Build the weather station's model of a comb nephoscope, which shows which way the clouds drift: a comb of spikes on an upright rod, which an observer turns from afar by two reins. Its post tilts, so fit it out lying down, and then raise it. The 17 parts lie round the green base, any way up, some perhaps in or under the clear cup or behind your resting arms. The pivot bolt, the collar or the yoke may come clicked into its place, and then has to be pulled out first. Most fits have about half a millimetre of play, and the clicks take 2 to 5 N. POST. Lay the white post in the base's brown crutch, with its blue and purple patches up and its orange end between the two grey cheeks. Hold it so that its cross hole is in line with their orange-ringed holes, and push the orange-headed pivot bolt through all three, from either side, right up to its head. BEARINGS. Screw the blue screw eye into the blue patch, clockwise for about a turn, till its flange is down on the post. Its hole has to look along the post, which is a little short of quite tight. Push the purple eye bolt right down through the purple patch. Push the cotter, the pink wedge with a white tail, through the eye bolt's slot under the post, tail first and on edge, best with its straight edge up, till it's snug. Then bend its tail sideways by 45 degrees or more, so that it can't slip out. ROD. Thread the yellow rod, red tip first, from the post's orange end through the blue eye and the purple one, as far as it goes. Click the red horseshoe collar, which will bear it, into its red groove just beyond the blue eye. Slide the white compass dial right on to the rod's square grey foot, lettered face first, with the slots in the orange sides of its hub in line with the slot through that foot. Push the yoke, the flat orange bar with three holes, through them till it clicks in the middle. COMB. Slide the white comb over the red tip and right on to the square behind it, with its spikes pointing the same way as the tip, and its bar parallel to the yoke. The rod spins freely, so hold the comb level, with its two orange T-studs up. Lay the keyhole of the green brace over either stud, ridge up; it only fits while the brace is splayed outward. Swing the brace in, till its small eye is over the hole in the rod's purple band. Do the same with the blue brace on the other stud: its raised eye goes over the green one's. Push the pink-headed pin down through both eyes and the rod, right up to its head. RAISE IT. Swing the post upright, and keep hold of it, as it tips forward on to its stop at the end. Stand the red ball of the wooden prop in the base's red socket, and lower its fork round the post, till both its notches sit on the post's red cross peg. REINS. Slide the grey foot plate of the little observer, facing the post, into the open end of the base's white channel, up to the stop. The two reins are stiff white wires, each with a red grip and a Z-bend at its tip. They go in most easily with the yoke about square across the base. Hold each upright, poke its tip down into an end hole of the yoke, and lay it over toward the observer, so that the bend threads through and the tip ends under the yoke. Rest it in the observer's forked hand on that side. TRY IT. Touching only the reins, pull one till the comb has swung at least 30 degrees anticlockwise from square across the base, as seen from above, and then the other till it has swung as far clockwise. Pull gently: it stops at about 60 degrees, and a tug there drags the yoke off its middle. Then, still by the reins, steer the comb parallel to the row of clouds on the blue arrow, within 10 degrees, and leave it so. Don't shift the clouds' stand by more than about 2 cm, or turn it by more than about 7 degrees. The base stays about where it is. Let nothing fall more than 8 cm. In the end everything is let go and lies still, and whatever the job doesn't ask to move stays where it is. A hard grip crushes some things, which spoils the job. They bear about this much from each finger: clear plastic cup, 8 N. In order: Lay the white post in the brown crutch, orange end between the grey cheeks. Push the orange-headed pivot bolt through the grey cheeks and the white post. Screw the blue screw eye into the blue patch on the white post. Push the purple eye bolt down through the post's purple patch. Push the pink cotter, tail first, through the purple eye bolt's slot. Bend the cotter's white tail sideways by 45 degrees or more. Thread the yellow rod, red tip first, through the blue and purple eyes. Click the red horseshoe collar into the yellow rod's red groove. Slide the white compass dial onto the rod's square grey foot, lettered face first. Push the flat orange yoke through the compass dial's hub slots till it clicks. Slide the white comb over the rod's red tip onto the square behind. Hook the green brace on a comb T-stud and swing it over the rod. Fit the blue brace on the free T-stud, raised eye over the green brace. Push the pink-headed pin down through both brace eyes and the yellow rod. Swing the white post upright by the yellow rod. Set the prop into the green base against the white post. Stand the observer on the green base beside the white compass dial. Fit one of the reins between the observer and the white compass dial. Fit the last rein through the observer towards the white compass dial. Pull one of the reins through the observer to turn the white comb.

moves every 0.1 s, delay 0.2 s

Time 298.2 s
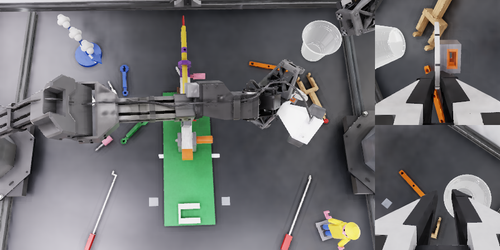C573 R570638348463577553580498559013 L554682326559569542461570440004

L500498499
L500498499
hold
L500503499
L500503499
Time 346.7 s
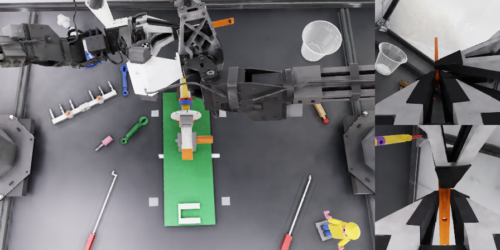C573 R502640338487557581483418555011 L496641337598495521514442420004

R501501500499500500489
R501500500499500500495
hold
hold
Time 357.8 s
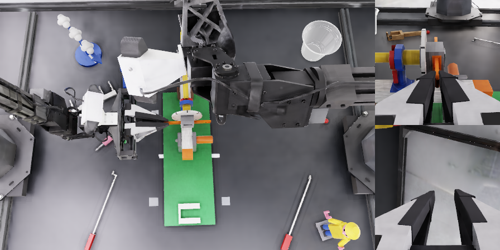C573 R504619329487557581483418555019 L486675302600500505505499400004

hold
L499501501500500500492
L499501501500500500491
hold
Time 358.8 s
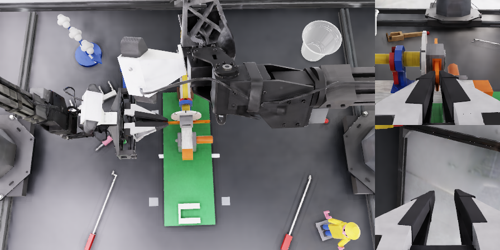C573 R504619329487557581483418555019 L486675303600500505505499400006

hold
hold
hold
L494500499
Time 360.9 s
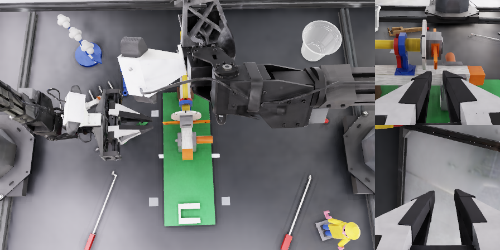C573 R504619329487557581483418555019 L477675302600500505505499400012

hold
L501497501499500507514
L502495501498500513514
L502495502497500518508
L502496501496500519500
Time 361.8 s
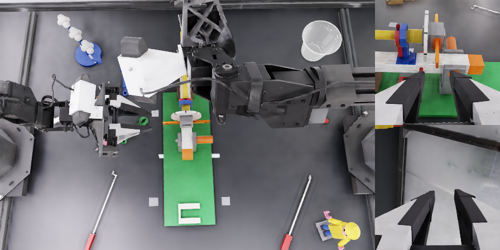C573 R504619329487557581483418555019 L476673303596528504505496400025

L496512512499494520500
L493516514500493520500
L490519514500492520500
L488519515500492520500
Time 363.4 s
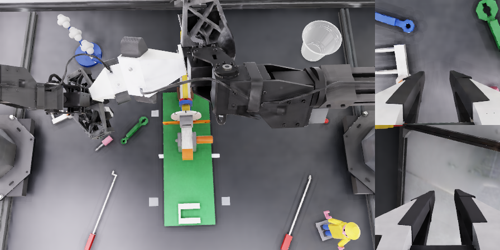C573 R504619329487557581483418555019 L446690317522594527538517409025

L483497501500494513500
L492498500500496508500
L495498500500496507500
L496497500500497507500
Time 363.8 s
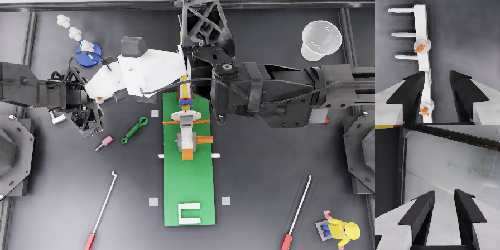C573 R504619329487557581483418555019 L438689318502596528542524412025

L495497499500497507500
L495497499500497506500
L496498499500497506500
L496497499500497505500
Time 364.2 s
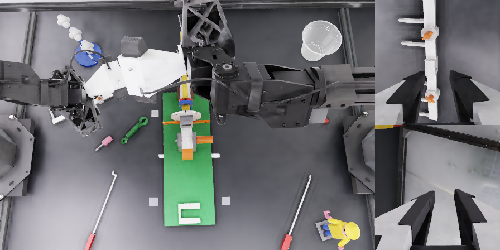C573 R504619329487557581483418555019 L434688318494596528543527414025

L496497500500497505500
L500498500500498504500
L502499500
L504499500
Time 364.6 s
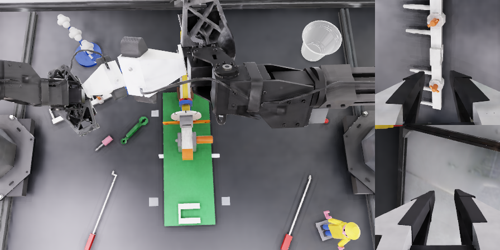C573 R504619329487557581483418555019 L432687317488596527543529415025

L504499500
L504499500
L504499500
L503500500
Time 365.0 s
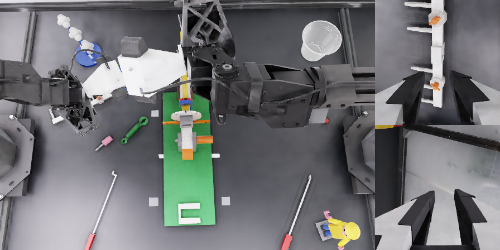C573 R504619329487557581483418555019 L432687318487595527543530415025

L502500499
L502500499
hold
hold
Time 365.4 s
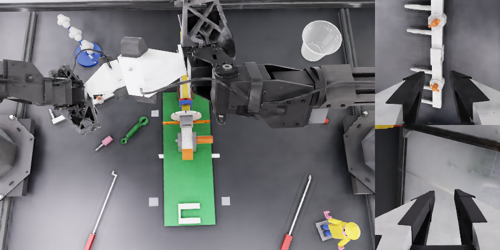C573 R504619329487557581483418555019 L432687318486595527543530415025

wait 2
L498501502495500497500
L498501504491500495500
L495501508488499493500
L494500508486498492500
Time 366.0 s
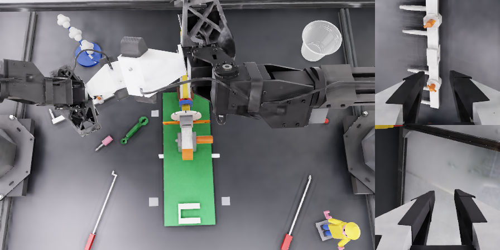C573 R504619329487557581483418555019 L433687317488596524542527414025

L494500505491498494500
L495501505491498494500
L495501504489499493500
L494501505491498494500
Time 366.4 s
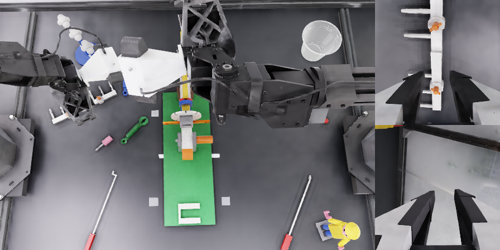C573 R504619329487557581483418555019 L432687320495599510544511411025

L496500503496497497500
L498500500
L498500499
L498500499
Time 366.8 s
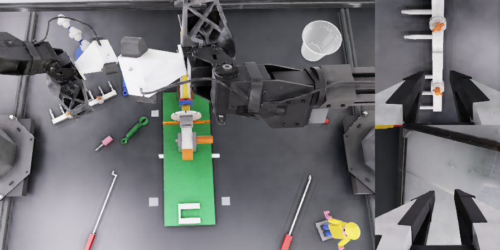C573 R504619329487557581483418555019 L431688321500600502546502411025

L498500499
L498500499
hold
hold
hold
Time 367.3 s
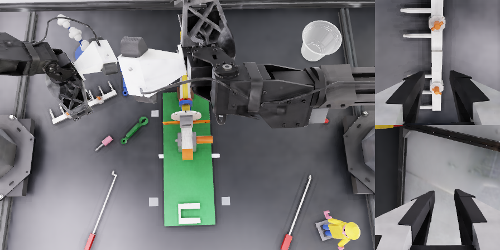C573 R504619329487557581483418555019 L431688321500600501546501411025

hold
L500510501
L501521501
L500526500
L499525500
L499520500
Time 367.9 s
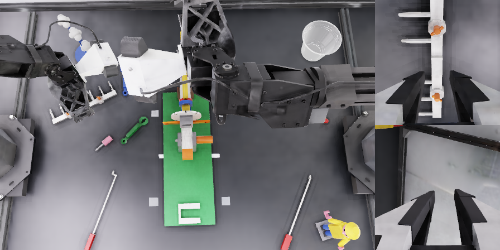C573 R504619329487557581483418555019 L431691321501600502545501411025

L499517500
L499512500
L498510499
L497507499
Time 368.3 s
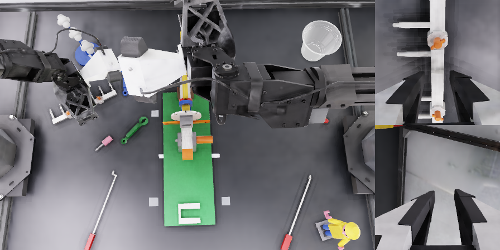C573 R504619329487557581483418555019 L431698321501600502545501411025

L498504499
L498503499
L498503499
L498502499500499500475
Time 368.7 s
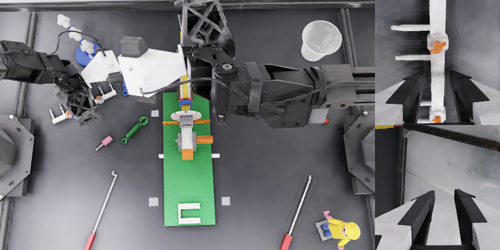C573 R504619329487557581483418555019 L431699321501600502545501411025

L498502499500499500475
L499502500500500500488
L499501500500500500489
L499501500500499500489
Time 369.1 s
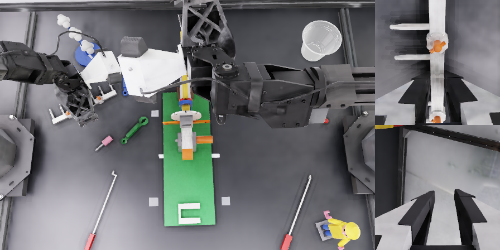C573 R504619329487557581483418555019 L431699321501600502545501411012

L499501500500499500489
L499495500
L499488500
L499480500
L501474501
L503474502
L504475503
L504483503
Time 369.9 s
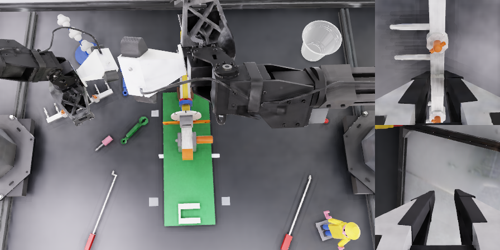C573 R504619329487557581483418555019 L430694320500600501545501411012

L504490503
L504495503
L504496503
L505496504
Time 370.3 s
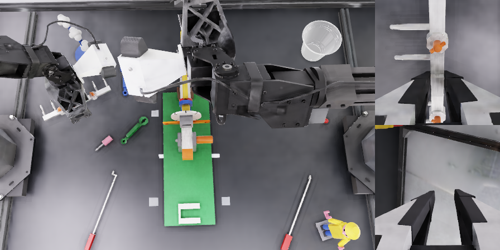C573 R504619329487557581483418555019 L430690320500600501545501411012

L504497503
L502498502
hold
hold
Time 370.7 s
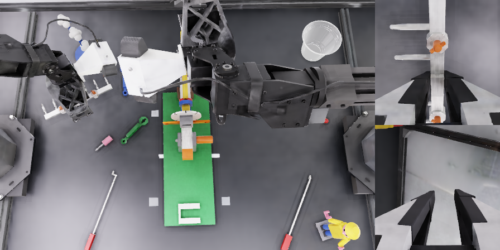C573 R504619329487557581483418555019 L431689320501600502546501411012

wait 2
R500491500
R500481500
R502475501499500502500
R503474501498500504500
R509481502495501508500
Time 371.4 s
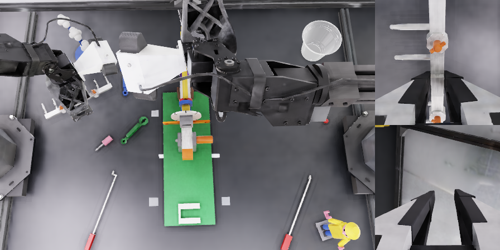C573 R504615329487557581483418555019 L431688321501600502546501411012

R515486504492502513500
R520489506490502516500
R522494507490502516500
R523497506489502517500
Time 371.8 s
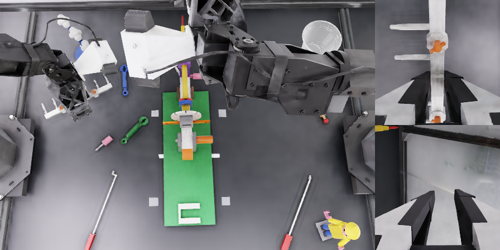C573 R506610330482561577491421560019 L431688321501600502546501411012

R523498505488502519500
R523499504487502519500
R523499505487502519500
R523501504487502518500
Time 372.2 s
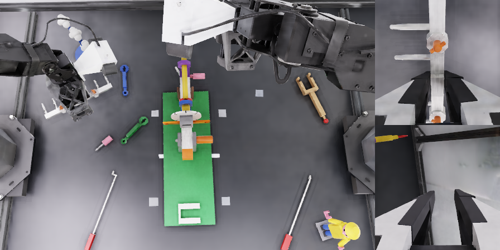C573 R513609332470566569509430571019 L431688321501600502546501411012

R522501504487502519500
R521502504487502519500
R520502504488502519500
R517504505488502519500
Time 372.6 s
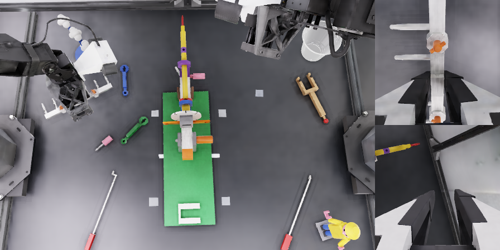C573 R521609333457567560526446580019 L431688321501600502546501411012

R513505506489503519500
R506508511491505520500
R500512515492507520500
R493516518494507520500 L512494503504500498490
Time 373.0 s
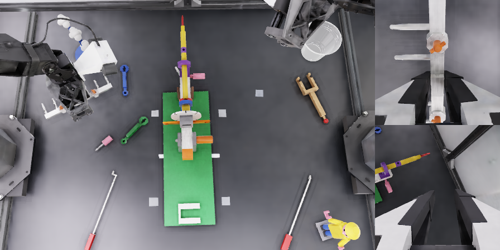C573 R527609336444563553540464584019 L431688321501600502546501411012

R489518520495507520500 L524486507509500495490
R488519518496506518500 L534481510512501493490
R488519515496504516500 L538478511513502493490
R489520512496502512500 L536479511513502493490
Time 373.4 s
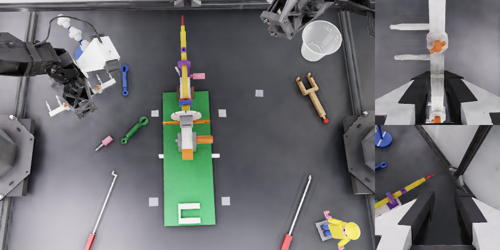C573 R525613342434551555555483581019 L435686323504600508548505413012

R490521510495501512500 L535480510513502494490
R491523508495501513500 L537479511514501493490
R491522508495500512500 L535481511513501494490
R492522505494499511500 L536481510513502494490
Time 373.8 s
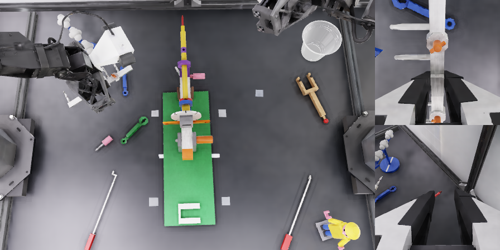C573 R522618346428541556561498580019 L447679327512596524550515415012

R493522503493498512500 L537480511513502494490
R494522501493498511500 L536480510513502494490
R496522499492497510500 L537480509513502493490
R496523496491496511500 L538478510514501493490
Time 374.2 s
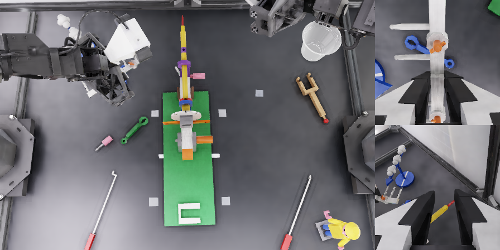C573 R519623347421533553559514579019 L459673331518591538552524418012

R497523496491497510500 L537479509513501493490
R498521494490496510500 L537479509513502494490
R499521493489496510500 L537478509514502494490
R501521493490495509500 L536478508513501494490
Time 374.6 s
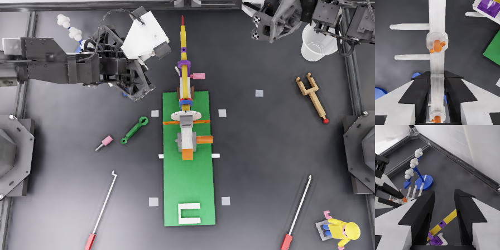C573 R518629346415526546553530579019 L471666335525582551555531423012

R501519491489495508500 L537477508513501493490
R502519491489495507500 L535478508513501493490
R502517491491496506500 L532479507512502494490
R502515493493497505500 L525484504510502496490
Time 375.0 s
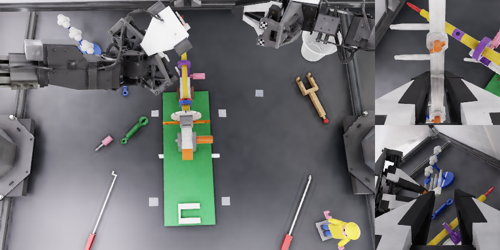C573 R519633342410521538544546577019 L483660339531571563559538428012

R501511497495498502500 L520486504508501497490
R501508500 L517487503507501497490
R501507501 L516488502506501497490
R500507501 L514490501506501498490
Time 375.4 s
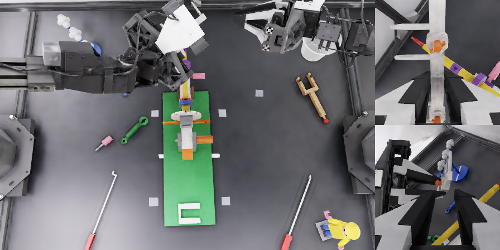C573 R519636340408519533538554575019 L490655341535563570560542432012

R500506500 L512491500505501498490
R500506501 L511490499504501498490
R500505501 L511490499504501498490
R500503500 L511491500504501498490
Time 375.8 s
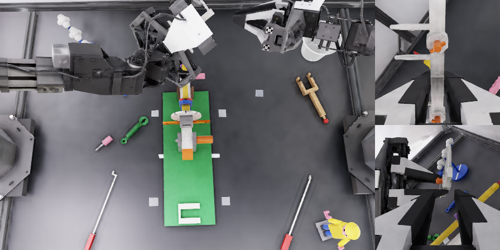C573 R519636340408519533538554575019 L494654343536559573562544435012

L510492499504501498490
L507493498503501498490
L505494498
L504494497
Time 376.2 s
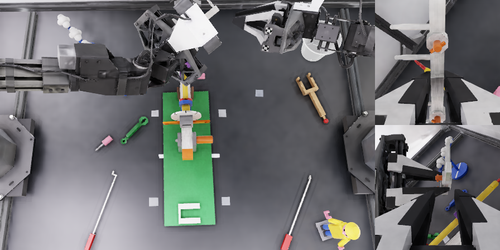C573 R519637340408519533538555574019 L496652344536556575562545436012

L504495497
L504495497
L504495497
L503496498
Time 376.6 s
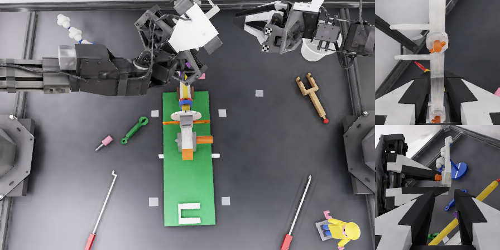C573 R519637340408520533538555574019 L497652344537555575562545436012

L502497499
hold
hold
hold
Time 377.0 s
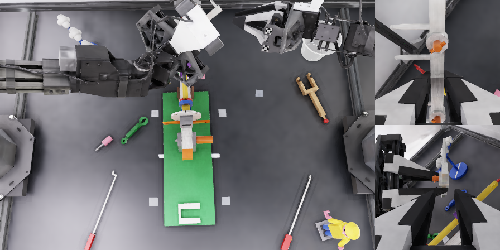C573 R519637340408520533538555574019 L498651343538554575562545436012

hold
R492502504
R485504506
R483501507
R482497504
R483496503
R484496502
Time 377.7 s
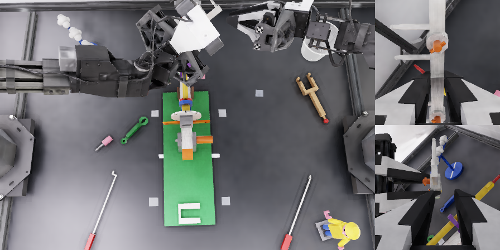C573 R516640342408521534540555574019 L498651343538554575562545436012

R487495501
R488494501
R488495501
R489494501
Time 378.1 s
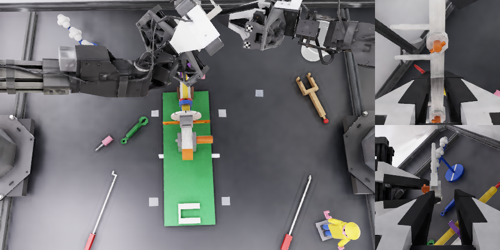C573 R512641344408521534540555574019 L498651343538554575562545436012

R490494500
R491493501
R492492500
R494492500
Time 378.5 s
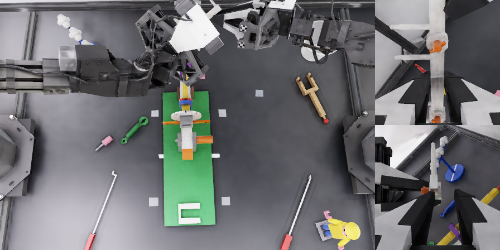C573 R510642344408522534540555574019 L497651343537554575563545437012

R495490500501499503500 L501500498
R495491499 L501499498
R495491499501499502480 L501500498
R495490500501499502480 L501500498
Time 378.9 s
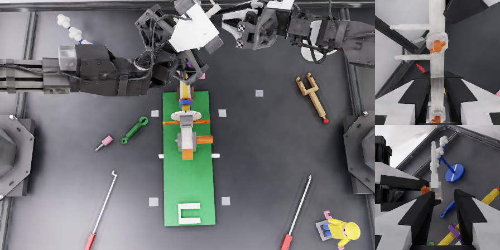C573 R510642344408522533540555574019 L497651344537554576563545437012

R497492502501500502492 L501500497
R499494503 L501500497
R499495502 L501500497
R500496502 L502501496
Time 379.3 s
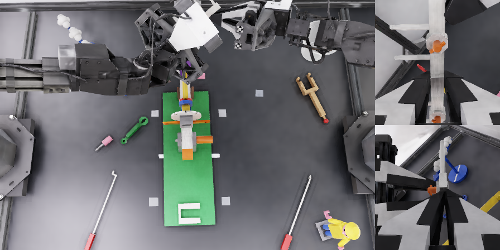C573 R509641343408521532538554575000 L497651344537554576563545437012

R500497502 L502502496
R500497501 L502502496
R500497501 L502503496
R500497501 L502502496
R500498501 L502503496
R500498501 L502503496
R500498500 L501503496
L502503496
L502503496
L502503496
L502503496
L501503496
R500498500 L502503495
L502503495
L501503496
L502503495
L501503496
L502503495
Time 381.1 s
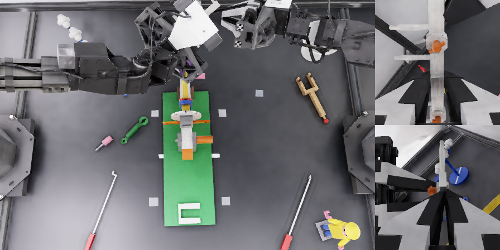C573 R508641344408520533538555574000 L497650344537554576563545437012

L502503496
R501499500500500500520 L502503496
R502501500500500500520 L502503496
R503501500500501500514 L502503495
R505506497 L498503501
R506510496499500497500 L494503509500497501490
R507511495499499496500 L495502509
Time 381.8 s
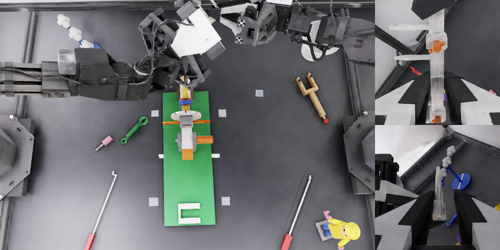C573 R508638345407517534537555575019 L499650341540554574561545435012

R509514494498499496500 L496502507
R510515494498500496500 L496502507
R512516493497500496500 L497500505
R513516492497500496500 L498500502
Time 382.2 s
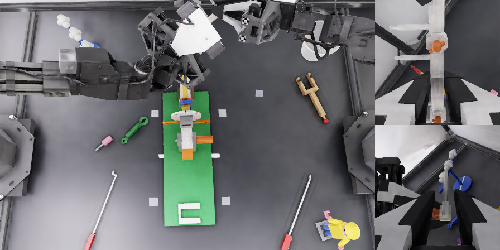C573 R510636345407515534536554576019 L498651342539554575562545435012

R515516492497500496500
R515516492497500495500
R512517492497500495500
R511517493498500495500
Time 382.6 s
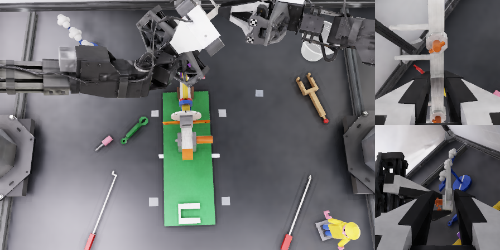C573 R513635343407515534536554576019 L498651343538554575562545436012

R511518493497500495500
R512518494497500496500
R512518494497500496500
R511518494497500495500
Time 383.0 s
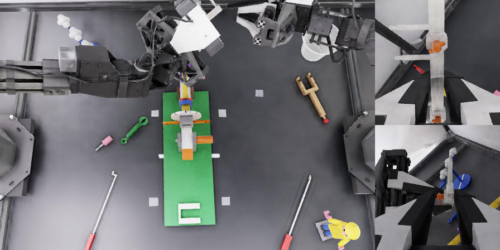C573 R516634342407515534536554576019 L498651343538554575562545436012

R508518495497500495500
R505520495497500495500
R504520496497500495500
R504520496497500496500
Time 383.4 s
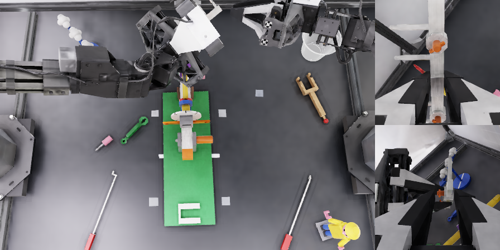C573 R518633342407515534536554576019 L498651343538554575562545436012

R504520496497500496500
R503519496497500495500
R502515498498500496500
R501511498498499497500
